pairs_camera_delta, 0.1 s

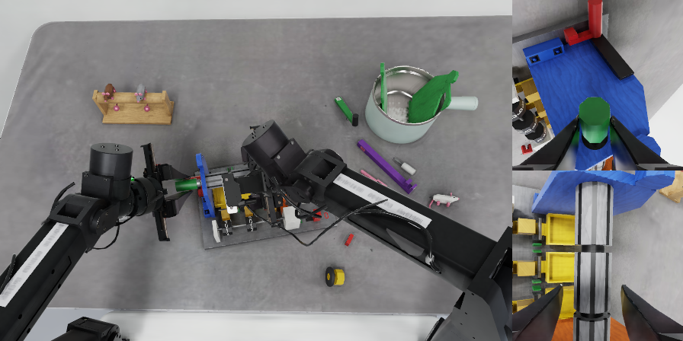R -11 9 784, -38 1 93, -16 -98 -6, 43. L -135 29 787, 53 -12 84, -16 -99 -4, 20. Camera 866, -3 -41 -91

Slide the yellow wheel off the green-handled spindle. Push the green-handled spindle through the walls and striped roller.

R: position x=+7 y=+1 z=-5 rotation rx=+0.0 ry=+0.0 rz=-0.4 grip=+1 | L: position x=+6 y=-1 z=-1 rotation rx=-2.1 ry=+1.6 rz=-0.1 grip=-20
